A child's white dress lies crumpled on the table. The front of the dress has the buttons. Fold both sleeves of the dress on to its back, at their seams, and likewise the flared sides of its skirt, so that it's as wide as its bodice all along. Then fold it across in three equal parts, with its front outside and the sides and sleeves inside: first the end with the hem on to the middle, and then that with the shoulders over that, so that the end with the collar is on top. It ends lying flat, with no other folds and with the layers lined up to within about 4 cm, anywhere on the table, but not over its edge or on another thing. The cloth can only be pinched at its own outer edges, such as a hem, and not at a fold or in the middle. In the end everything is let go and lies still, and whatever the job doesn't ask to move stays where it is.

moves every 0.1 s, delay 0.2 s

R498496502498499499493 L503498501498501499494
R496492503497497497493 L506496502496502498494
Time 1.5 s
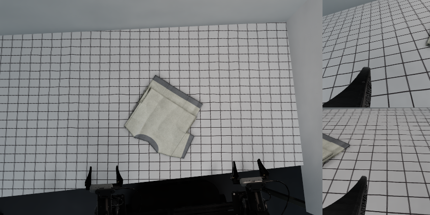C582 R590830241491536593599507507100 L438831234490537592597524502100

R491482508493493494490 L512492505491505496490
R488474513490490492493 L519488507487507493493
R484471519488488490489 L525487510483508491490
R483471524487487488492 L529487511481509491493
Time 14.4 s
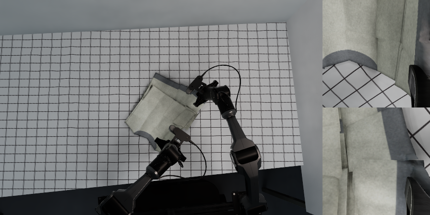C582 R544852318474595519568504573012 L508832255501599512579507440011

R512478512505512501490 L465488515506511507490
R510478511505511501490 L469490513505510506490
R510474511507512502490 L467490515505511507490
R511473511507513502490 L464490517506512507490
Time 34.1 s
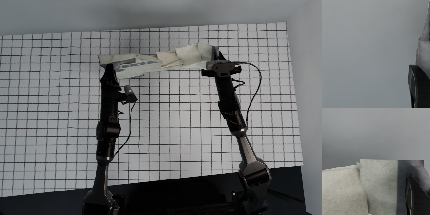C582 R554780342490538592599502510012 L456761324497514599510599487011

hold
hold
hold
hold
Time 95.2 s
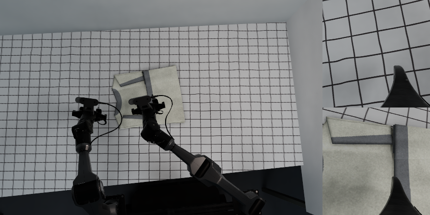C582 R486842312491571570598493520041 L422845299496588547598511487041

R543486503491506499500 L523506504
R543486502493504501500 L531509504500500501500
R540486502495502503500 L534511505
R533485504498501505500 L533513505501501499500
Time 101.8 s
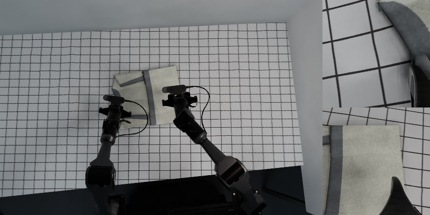C582 R519831315493579561599500511041 L447864305497588548598511485012

R536498494 L513464502491493496490
R531498496 L512465504493494496490
R532497496 L513463504493493496490
R534498494 L514462503492492495490
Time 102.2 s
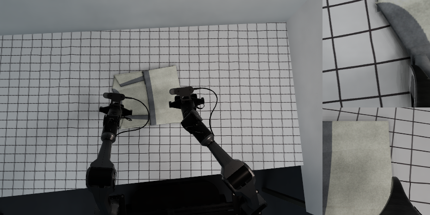C582 R527830313493579561599500511041 L449859305497592539599508489012

R534499494 L514463502492492495490
R537498494 L518461502493493496490
R539498494 L521461502494493497490
R536498494 L520464502495494498490
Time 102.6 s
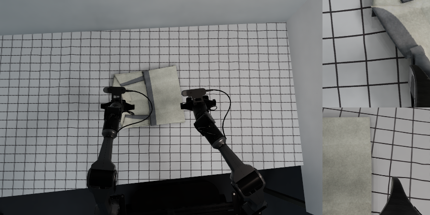C582 R539829311493579561599501511041 L453847306498595531600503496012

R535498494 L522467502496494499490
R535499493 L524468502498494500490
R536499493501499501500 L525468503499494500490
R538499493 L527468504503495500490
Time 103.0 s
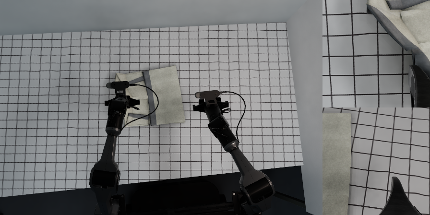C582 R552829309493579561599501511041 L460835307499596526600500502012

R538498494 L528469504506496500490
R536498494 L528472505508497500490
R535498494500500500500 L532475506509498500490
R535499494 L535477507510498500490
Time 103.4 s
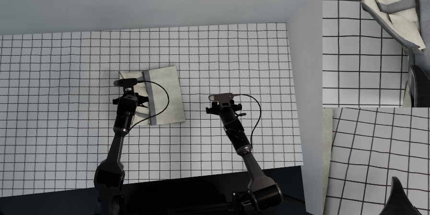C582 R565828306492578562599502511041 L470826308499596529600499506012

R530499495501501500500 L532480507509498500490
R523499496 L534490507507498501490
R516499497 L536499508506499502490
R512500498 L532505507505499503490
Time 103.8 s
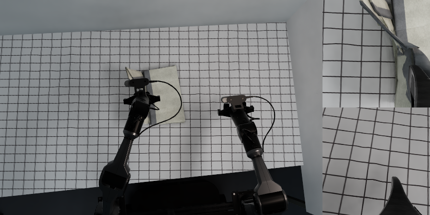C582 R576827304492578562599501511041 L482820310499593537600498507011

R507500499 L530513507504499504490
R502500500 L529519508503499506490
L526518508503499505490
L524523507502500506490
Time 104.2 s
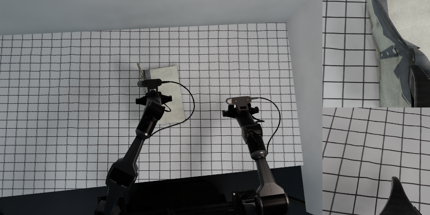C582 R580827303492578562599501511041 L493824311497592540600501506011

L522527505502499507490
L516522505502499506490
L516525505502499506490
L517527506502499505490
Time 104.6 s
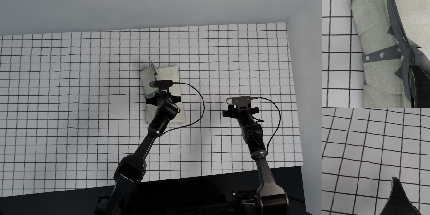C582 R580827303492578562599501511041 L501834312491591540600507505011

L512518506502498504490
L514516505502498502490
L515515505503498501490
L512512504503498501514
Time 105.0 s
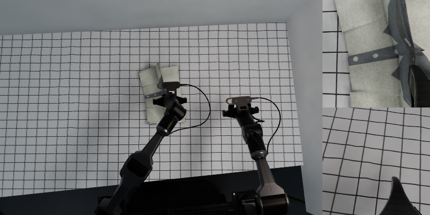C582 R580827303492578562599502511041 L507843312487591540599512505011

L510510503503498501512
L508508504502499500528
L506508505502499500520
L512507506503500499510
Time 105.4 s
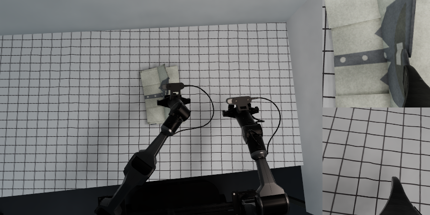C582 R580827303492578562599502511041 L510848312485590540599513506026

L518507506504500498500
L525497506506502497500
L529487507508503495500
L519471506508503496500
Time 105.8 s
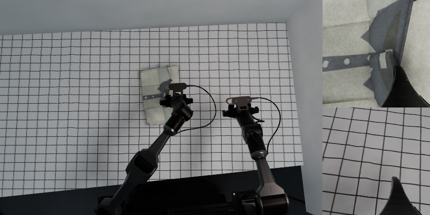C582 R580827303492578562599502511041 L514851313487590541599512506041

L507460504508502496500
L486464501504501500500
L470467499500501502500
L467474500499500503500
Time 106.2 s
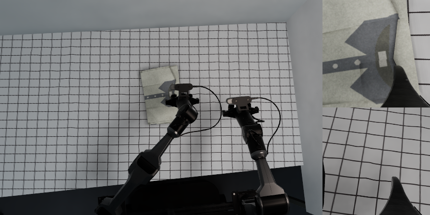C582 R580827303492578562599502511041 L520846313492588546600507503041

L462481500497500503500
L459484498496500503500
L458486496495501503500
L456485496496501501500
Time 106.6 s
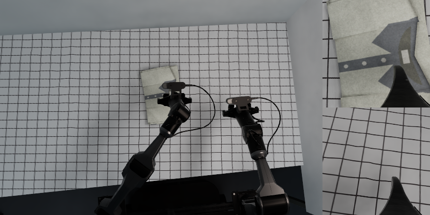C582 R580827303492578562599502511041 L510839313489589543599511503041

L456485496496502500500
L458485497497503499500
L458484498501504497500
L458484498505506495500
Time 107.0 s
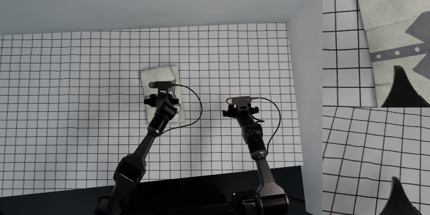C582 R580827303492578562599502511041 L495837310487592536599513500041

L460484499507506494500
L464485501508506494500
L470486501507505495500
L476487501507505496500
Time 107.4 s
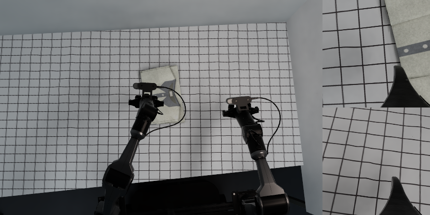C582 R580827303492578562599502511041 L481834308493593537599509495041

L481488502506504497500
L485489502505503497500
L489489503505502497500
L490490502504501498500
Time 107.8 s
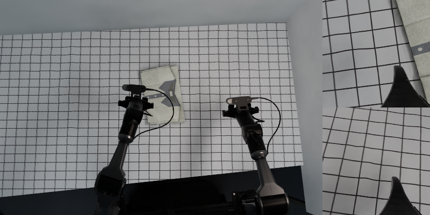C582 R580827303492578562599502511041 L473832307499591541599505491041

L491490502504501498500
L491490502504501498500
L491491503504501498500
L491491503504501498500
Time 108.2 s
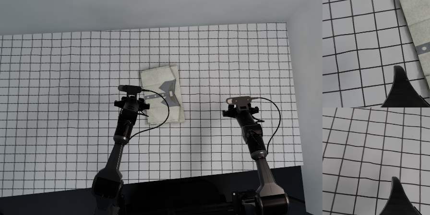C582 R580827303492578562599502511041 L470831307501591542599503489041

L493491503504501499500
L496491503504501499500
L498491503504500500500
L499492503503500500500
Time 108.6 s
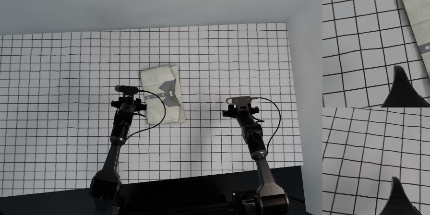C582 R580827303492578562599502511041 L467831307503590543599502488041

L499492503
L499492503
L499493503
L499495503
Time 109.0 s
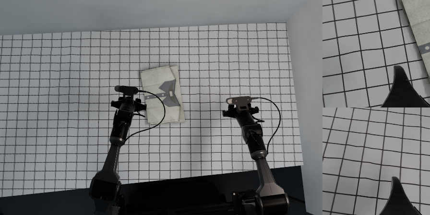C582 R580827303492578562599502511041 L467831307504590543599502487041

L499497502
L499498502
L499498501
L499498501
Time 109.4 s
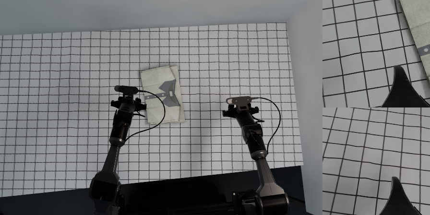C582 R580827303492578562599502511041 L467829307504589545599502487041

L500499501
hold
hold
hold
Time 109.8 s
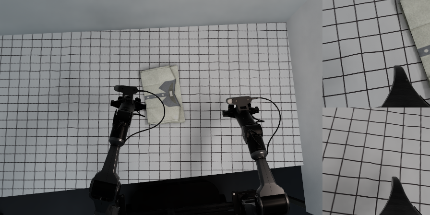C582 R580827303492578562599502511041 L467829307504589545599502488041

hold
hold
hold
hold
